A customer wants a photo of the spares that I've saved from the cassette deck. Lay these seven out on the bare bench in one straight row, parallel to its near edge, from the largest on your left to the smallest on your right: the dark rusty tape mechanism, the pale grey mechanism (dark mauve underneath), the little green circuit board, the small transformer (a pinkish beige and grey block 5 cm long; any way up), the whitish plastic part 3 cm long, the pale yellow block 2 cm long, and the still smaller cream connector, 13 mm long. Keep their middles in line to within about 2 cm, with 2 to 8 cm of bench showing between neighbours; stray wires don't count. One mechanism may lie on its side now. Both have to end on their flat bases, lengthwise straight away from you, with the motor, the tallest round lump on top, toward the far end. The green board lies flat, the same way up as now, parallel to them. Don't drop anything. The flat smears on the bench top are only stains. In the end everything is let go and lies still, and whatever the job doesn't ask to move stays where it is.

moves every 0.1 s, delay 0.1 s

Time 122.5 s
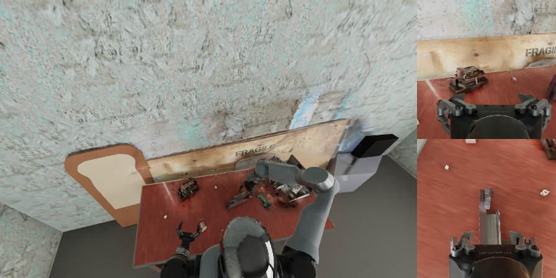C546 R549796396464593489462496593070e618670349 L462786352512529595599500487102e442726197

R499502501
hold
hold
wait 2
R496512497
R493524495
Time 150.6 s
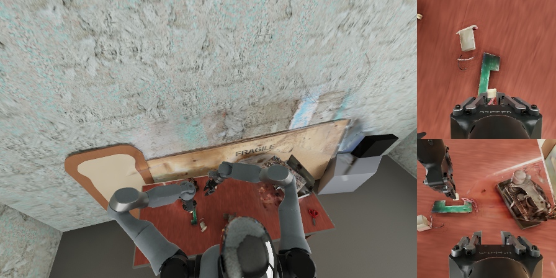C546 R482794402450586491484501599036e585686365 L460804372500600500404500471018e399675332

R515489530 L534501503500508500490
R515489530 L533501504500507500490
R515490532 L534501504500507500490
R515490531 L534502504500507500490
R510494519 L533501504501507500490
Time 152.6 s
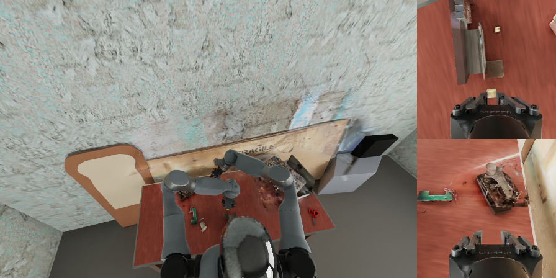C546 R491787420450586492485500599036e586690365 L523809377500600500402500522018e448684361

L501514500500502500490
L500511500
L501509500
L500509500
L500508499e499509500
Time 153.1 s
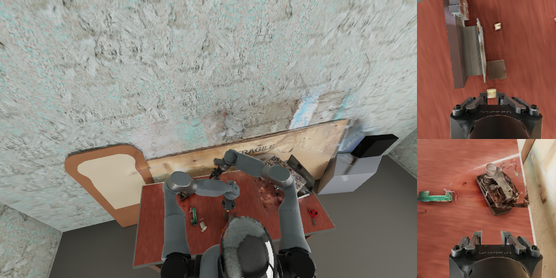C546 R491787420450586492485500599036e586691365 L523814377500600500403500524018e449688362

L500508500e499509500
L500507500
L500506501
L500505500
L500504500500500500516
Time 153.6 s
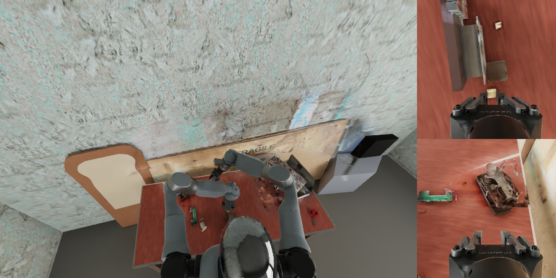C546 R491787420450586492485500599036e586691365 L523817377500600500403500524018e449691362

L500503500500501500516
L500503500500500500513
L500503500
L500502500
hold
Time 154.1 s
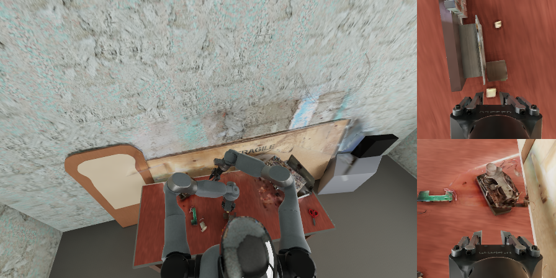C546 R491787420450586492485500599036e586691365 L523818377500600500403500524032e449691362

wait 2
L500488500
L500475500
L501471502506507497500
L501476501510513494500
L500480494509514493522
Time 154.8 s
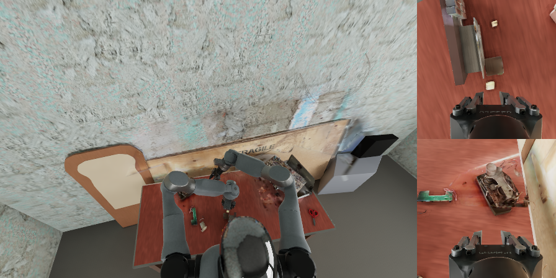C546 R491787420450586492485500599036e586691365 L524810379503600506405502530032e445686361

L499480495509514493522
L498480495510515493515
L497481494509515492500
L491487489508515491500e459498482
L486492488508515491500
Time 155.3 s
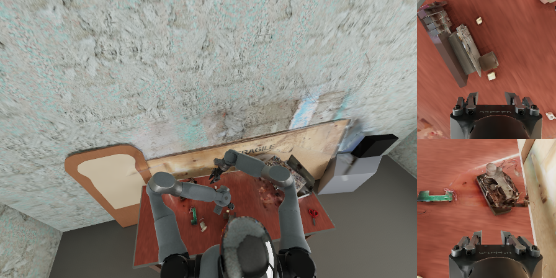C546 R491787420450586492485500599036e586691365 L523800379522595521417507555053e430680355

L484498483506515491500
L484499484506515491500
L484502486506514491500
L486504488506514490500
L489508491505514490500
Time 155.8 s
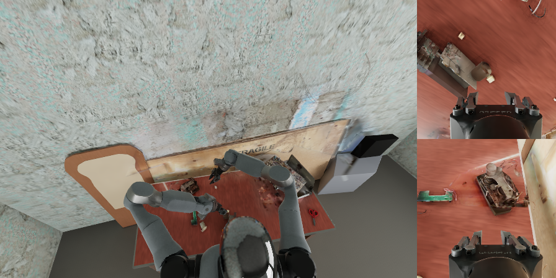C546 R491787420450586492485500599036e586691365 L516799374545586525438510578053e408682342

L490512492504514490500
L491511497504514489500
L490511499504513489500
L491510501504513490500
L492509501503513490500
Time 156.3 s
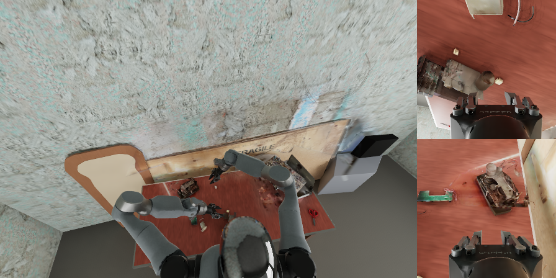C546 R491787420450586492485500599036e586691365 L514803369568572515466514593053e398687334

L493506504502507495500
L492507504502507495500
L498503499503513490500
L494508503502514489500e513510515
L494507505502514489500e517511518
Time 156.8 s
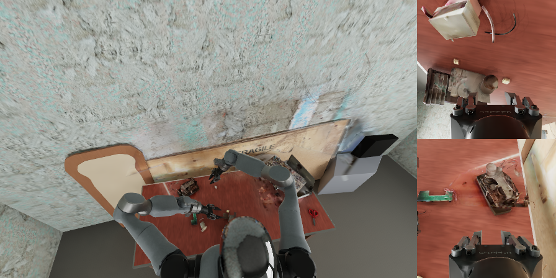C546 R491787420450586492485500599036e586691365 L513804367581558500490514598053e398693335

L492508505502514490500
L493508504502514490500
L496505507502507495500
L497503508
L500499504
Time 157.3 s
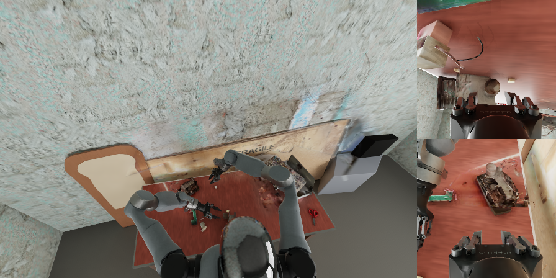C546 R491787420450586492485500599036e586691365 L511807367588545483513512598053e405700341

L500498502
L500498502
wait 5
L511507498
L521513496
L524515493
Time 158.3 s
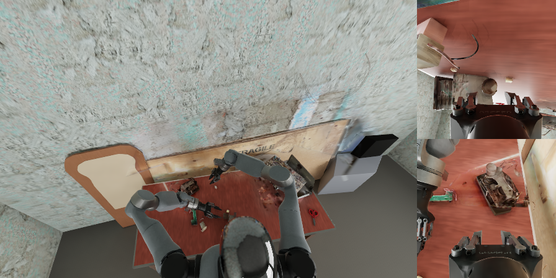C546 R491787420450586492485500599036e586691365 L513808368588545484512511599053e406701342

L520513496
L515510498
L510507498
L505505499499501500460
L502503500499501500460e507499505
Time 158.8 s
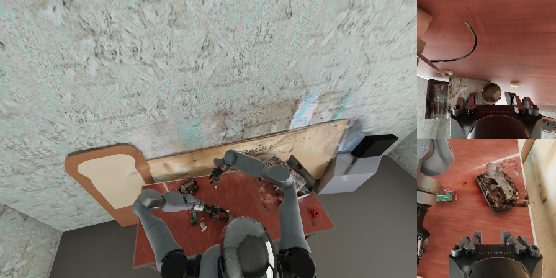C546 R491787420450586492485500599036e586691365 L522813366588545483513512598048e412705346

L500502501500500500460e505497504
L499502500501500500465
L499502500500500500465
L499502500500500501465
L500491500
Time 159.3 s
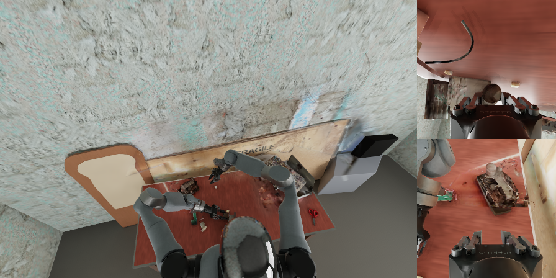C546 R491787420450586492485500599036e586691365 L522813366588544483513512598035e413704347

L500480500
L501468500
L503461499
L504474498
L504489498
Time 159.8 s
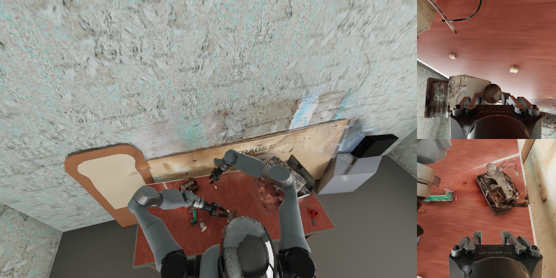C546 R491787420450586492485500599036e586691365 L521803367587546483513512598035e410697345

L502496497
L502496498
L502496499
L502497500
L501497500
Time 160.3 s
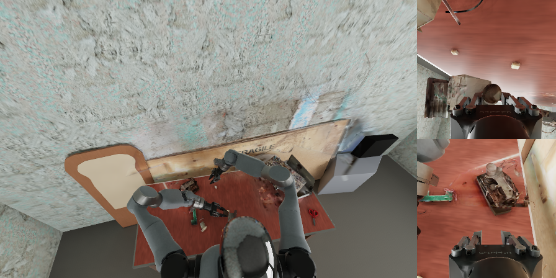C546 R491787420450586492485500599036e586691365 L521802366587546483513512598035e409696345

L501498500
hold
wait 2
R503504501500504500500 L488492502500499506490
R506507501500508500500 L476485505500497512490
R507509499500509500500 L471481507500497514490
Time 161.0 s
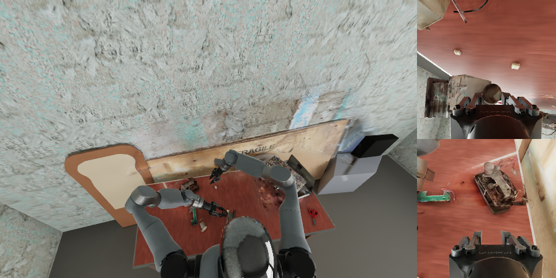C546 R492788421450587495489500599036e588691365 L518799367585551484511513599035e407691343

R506509497500509500500 L471483501500498514490
R505509497499509500500 L470485501500498514490
R505510497499509500500 L470486503500498514490
R506510499500510500500 L468488503500499515490
R506509498500510501500 L467489504500498515490
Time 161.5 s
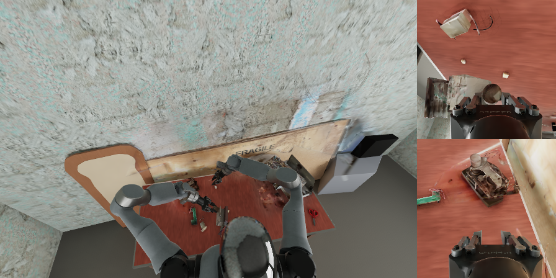C546 R496793421451587504507500600036e595693363 L502791370569571488502515599035e402673334

R505508497499509501500e507493498 L466493504500498514490
R505509497499509500500e503489499 L465497504500498514490
R507508501501509499500 L463500505500498515490
R506507499500509500500 L464500506500499515490
R506507498500509500500e503494499 L464501506500499515490
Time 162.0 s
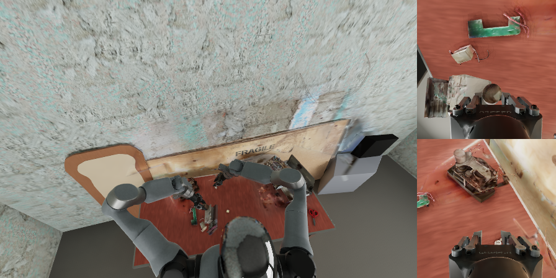C546 R499797421451586513526500597036e599692362 L484788373548587490495514599035e402662328

R504507498500509500500e499489500 L463502506501498516490
R505506499501509499500 L462502506501499516490
R503505499500509499500 L463501506500499515490
R503505498499509500500e498493500 L462501506500498515490
R503505499500510501500e496490501 L461501508501499516490
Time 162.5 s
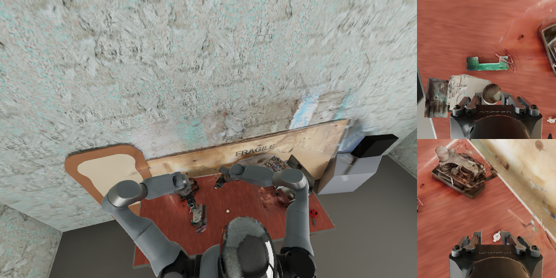C546 R502801421455587521543501590036e601691361 L466789375524597491490511599035e407653328

R505505500501509499500 L461500508501499516490
R503504498500509499500 L461500509501499516490
R502504499500510500500 L461500509501499516490
R502504498500509500500e494493501 L460500508501499516490e527485510
R501504498499509500500e492489502 L460501509501499516490e530486512
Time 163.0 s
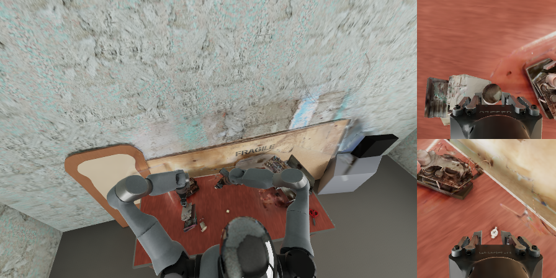C546 R504803421459587529559501581036e601690361 L448789378497600492486507599035e415647331

R503502501501509499500 L459501509501500516490
R502502500501509500500 L464510508501500516490
R500503498500509501500 L469517505500500516490e535505525
R500502499500506500500e494496501 L481513502500500510490e533501519
R500502498500504500500e493493502 L488512504501500508490
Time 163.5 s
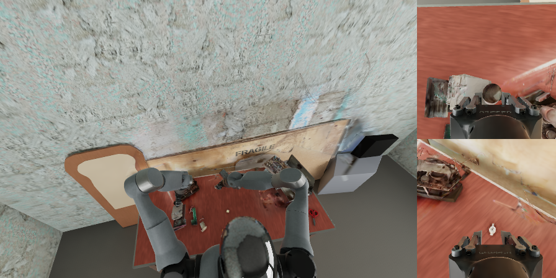C546 R505804421465587536572501570036e599689362 L433794380472596493485503599035e430645339

R501500501500504500500 L492516504501500508490
R501501500500505500500 L496517501500500508490e527512519
R500500501501504500500 L496513502500500507490e528508516
R498501498 L493506504500501505490
R498501499500503500500 L492505503
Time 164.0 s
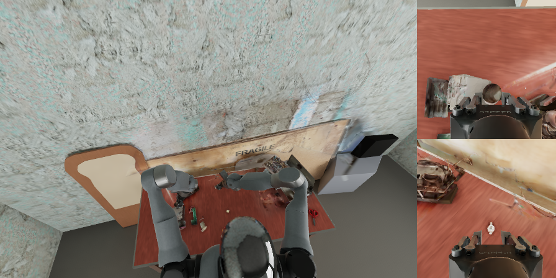C546 R506805422468586538577500564036e598688362 L432801381463593493485501599035e441649347

R499501500500504500500 L494505503
R498501499500503500500 L494506502e510503505
L495505503e511502504
R498500499500502500500 L494504503
R499500499500503500500 L494504503
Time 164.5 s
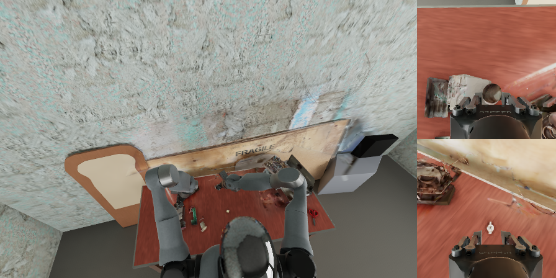C546 R506805422470587540580500560036e598689362 L432804381462592493485501599035e444651349

R498501499 L494503503
R499502499500505500500 L495501503501500502515
R500502500500509500500 L495500503501500502515
R498501498500505501500 L495499502500500502513
R497500498 L495499502
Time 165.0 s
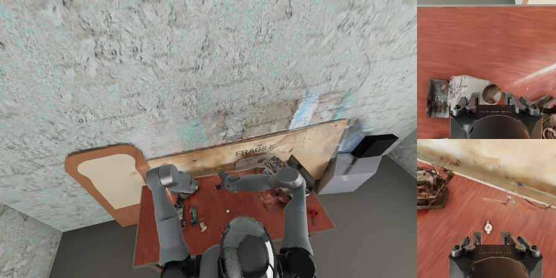C546 R506806422474587542585500552036e597690362 L431805381462592493485501599046e444652350

L495500502
L496500500
L498500501
hold
hold
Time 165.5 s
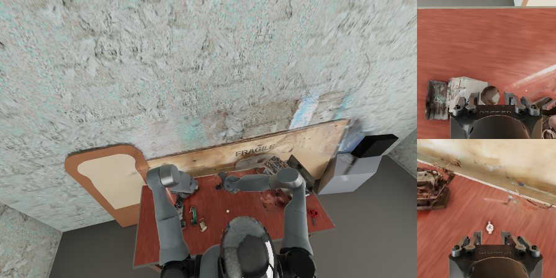C546 R506806422473587543585501552036e596691363 L430805381461592494485501599049e445652350

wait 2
R497512504
R493523508
R492527509499500499500
R494524510
R496517509
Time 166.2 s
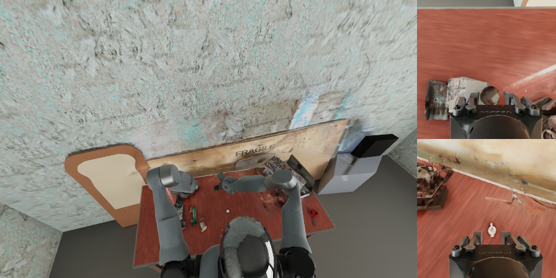C546 R503814424474587542585501552036e592696364 L430805382460592494485501599049e445652350

R498513506
R499506504500499500463
R500503501500499500463
R501501500500500499475
R501501500500500499485
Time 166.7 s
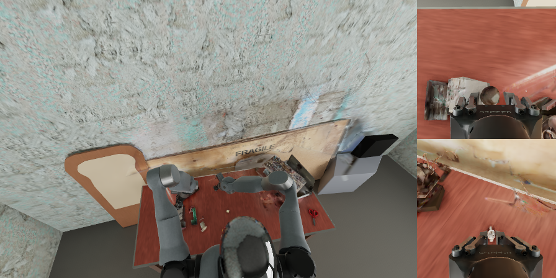C546 R502818427473587542585500552016e589699364 L430805382460592493485501599049e445652350

R501501500500500500485
R501501500500500500485
R501493500
R501486500
R500476501
R499470502
